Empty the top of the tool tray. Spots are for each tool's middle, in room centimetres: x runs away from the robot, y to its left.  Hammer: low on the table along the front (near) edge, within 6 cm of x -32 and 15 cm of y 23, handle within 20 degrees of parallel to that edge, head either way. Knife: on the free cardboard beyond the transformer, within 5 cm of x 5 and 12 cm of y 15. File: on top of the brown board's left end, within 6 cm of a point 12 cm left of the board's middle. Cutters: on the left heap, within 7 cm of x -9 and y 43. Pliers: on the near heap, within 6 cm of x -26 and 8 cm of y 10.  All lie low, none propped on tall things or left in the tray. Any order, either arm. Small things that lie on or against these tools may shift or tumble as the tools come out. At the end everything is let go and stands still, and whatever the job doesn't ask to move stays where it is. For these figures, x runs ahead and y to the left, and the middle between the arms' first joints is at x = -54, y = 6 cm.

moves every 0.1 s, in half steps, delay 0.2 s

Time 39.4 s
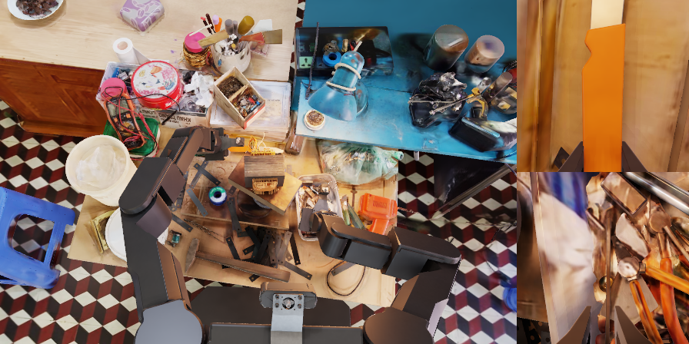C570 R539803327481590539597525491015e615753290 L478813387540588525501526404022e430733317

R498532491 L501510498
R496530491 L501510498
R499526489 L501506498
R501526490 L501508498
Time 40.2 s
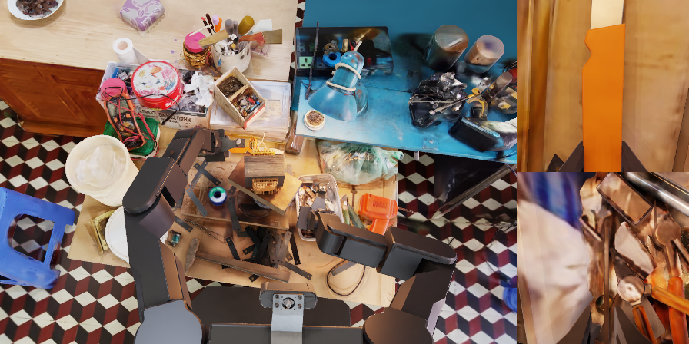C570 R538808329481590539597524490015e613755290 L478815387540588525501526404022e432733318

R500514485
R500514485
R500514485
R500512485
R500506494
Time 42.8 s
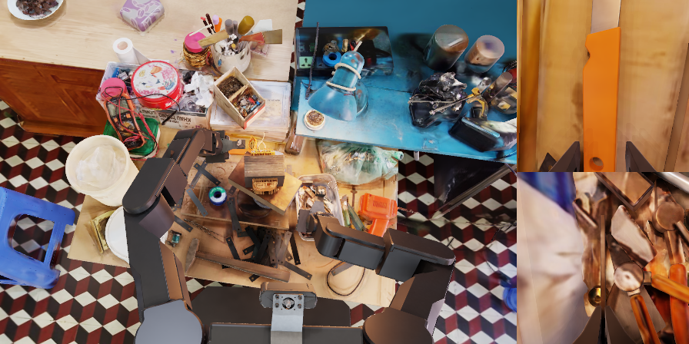C570 R538809326482592536597523490002e613755290 L477815386538590523501524403029e431733317

R514410502511490505498 L464426486491510481500
R510424486512482501498 L465428492487512478500
R505440474514476502498 L458438493484512475500
R505462454513468497498 L442454490481508480500
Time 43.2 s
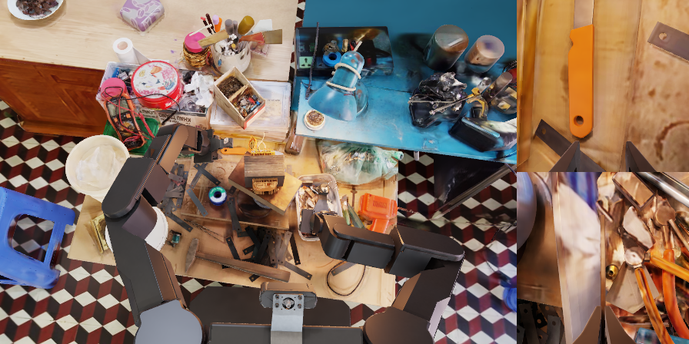C570 R538797325478590537597525497002e616749292 L472803379550586512497516401029e422728315

R508470448514466495498 L438464483478506482500
R506470450512464495498 L454470464485506486500
R505470452512466495498 L468474450491506489500
R506474471511478497498e517476498 L482476453495508488500
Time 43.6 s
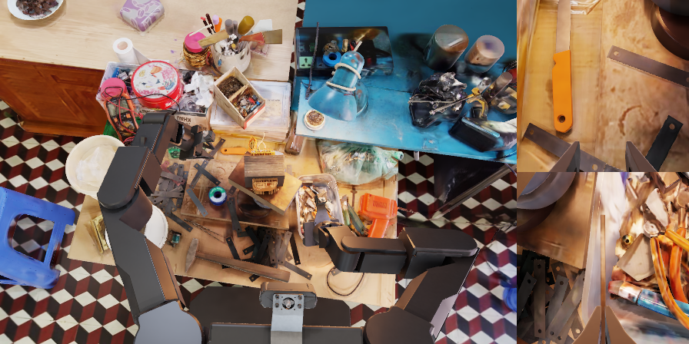C570 R537792315471588536595524520002e620742293 L466795375565576495490502401029e422720317

R507478475509482498498e516482494 L493490442499508489500
R506484471506482500498 L509490430499508489500
R506484462507478498498 L514486413500510485500e428508445
R506478485509486498498 L499490444502506492500e451492466
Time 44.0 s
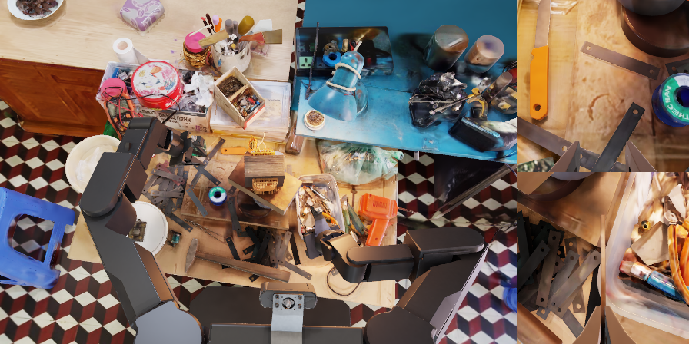C570 R537790308467587535591520537002e622738294 L462792366569572491488499401029e413719312

R501480490508486500498 L494496440501510498500
R497482489510480501498 L507486436502510494500
R498484485509478498498 L515482415501512490500
R504484495509488498498 L502494438500506494500
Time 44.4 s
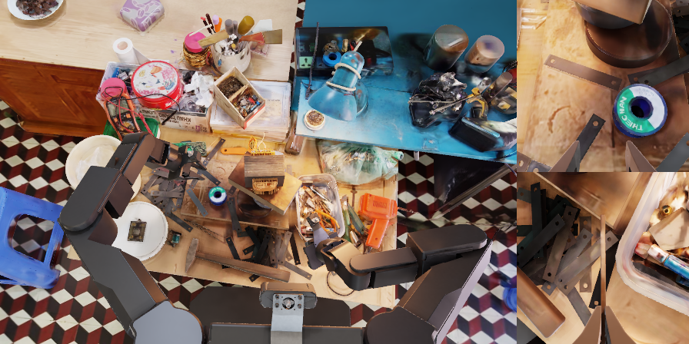C570 R536789302463587533585518549002e622735295 L462791355573568489485500401029e403720304

R496486499508486500498 L514488444500504494500
R488486497508480500498 L531478442502504494500
R487488503511478499498e500484506 L536478423502508494500
R485490502510478501498e500488506 L533484420501506496500
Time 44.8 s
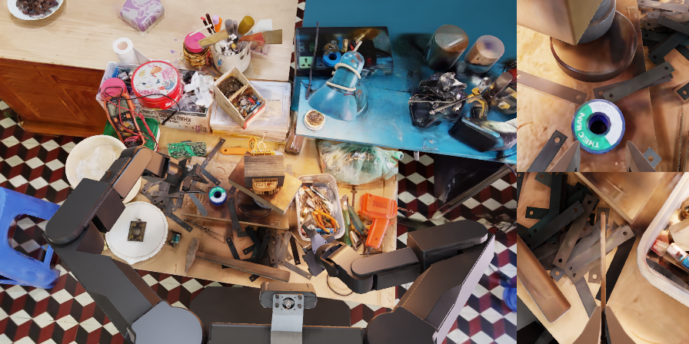C570 R534789298460587530579516560002e622732297 L465790344575565487483499401029e397721297

R484496498508480500498 L538482421501506498500
R487498501509478498498 L547478420501506498500
R487490509510486501498 L531488440501508498500
R489490509510488501498 L528490437499508498500
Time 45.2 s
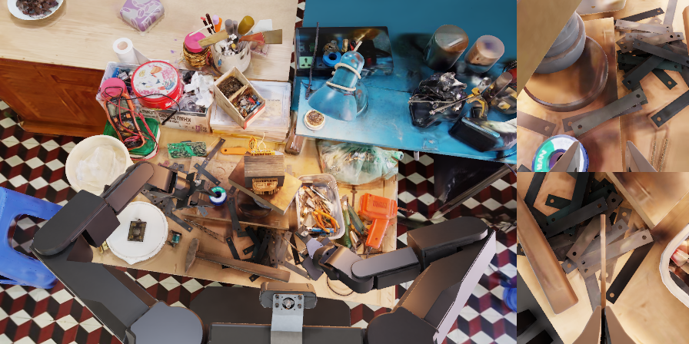C570 R531789296456586526567513573002e621730299 L472787332576564488483500401029e392721291

R483492502510480501498 L534488439
R480490505510478501498e496494507 L543480420
R487490509508488500498e503502497 L530486438499506498500
R487494509508490502498 L531486440499506498500
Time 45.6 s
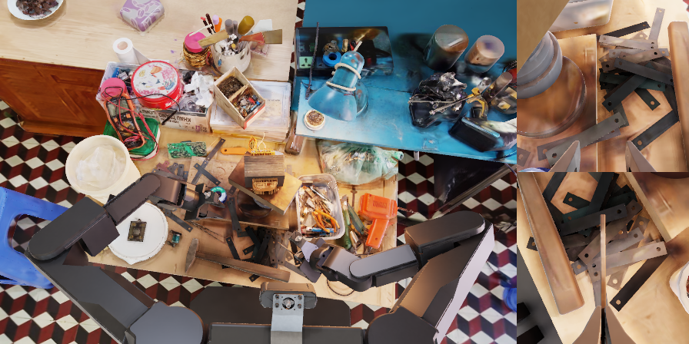C570 R528789294453585523557509582002e619729301 L478785323576564487483501402029e390721289

R481494501508482502498 L537486442500504500500
R480494499510478501498 L547482422499508498500
R486492506508486500498e500500500 L532486438499508498500
R490492508508488502498e505502495 L530486450499512498500
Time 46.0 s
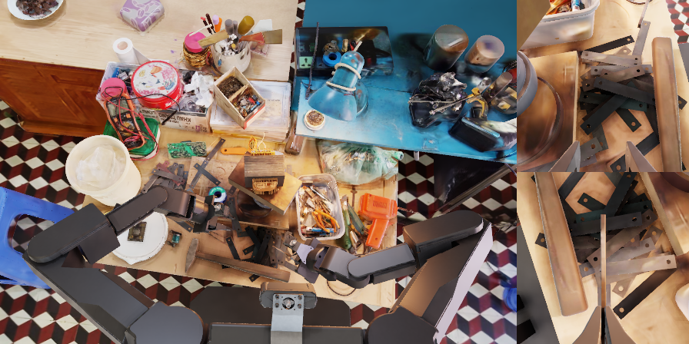C570 R525789293450584520547506588002e619729302 L485784314575564486482501402029e389722288

R487492509507490504498 L533488463501510498500
R492494506506490502498 L540486461501512498500
R492492508508492502498 L542486460499514496500
R490490512508492502498e503502497 L534486466499512496500e512518510
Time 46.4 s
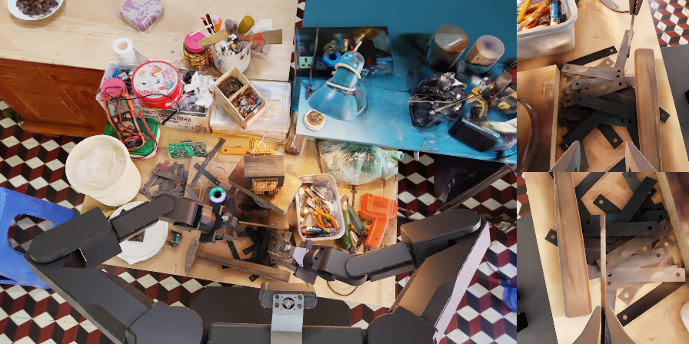C570 R523790291449584517538504593002e618729302 L489783308574565483478500402029e390723288

R491490510506494502498e503504497 L525488476501508498500
R492490512505498504498 L523488477501506496500
R492492506 L524484482501506496500
R492490506505496504498 L524486482501508496500
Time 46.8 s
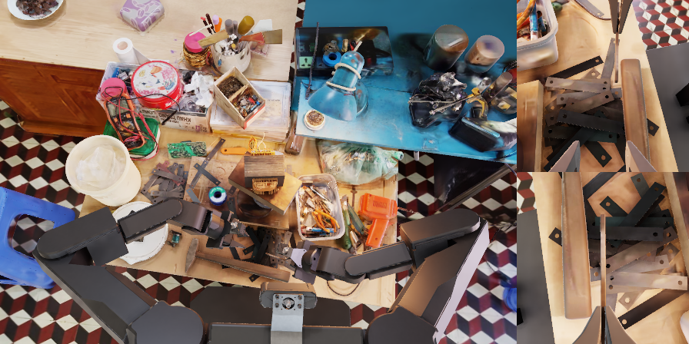C570 R522790291449584516532502595002e617729302 L494783303573565479473499404029e392726290

R490490506505496504498 L524486482501508496500
R492492506504496501498 L522488481501508496500
R492490506e504506495 L517488484501506496500
R493490509e507506491 L511488489
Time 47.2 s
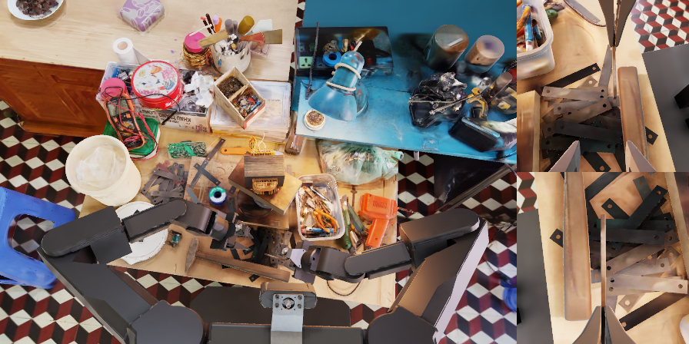C570 R521790291448584515530501595002e617729303 L497783302573565477471499404029e394727291

R495490511503502505498 L509488490
R500492508 L507488489
R499490510 L507488489
R500492506 L507488489
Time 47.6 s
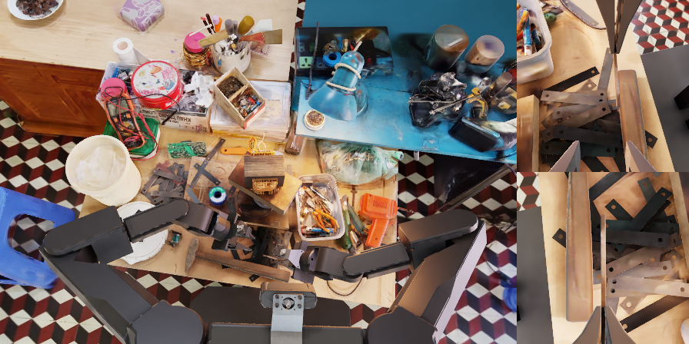C570 R521790291449585514528501596002e617730302 L498782301573564477470499405029e394727292

R501494502 L506492493
L503496497
hold
hold
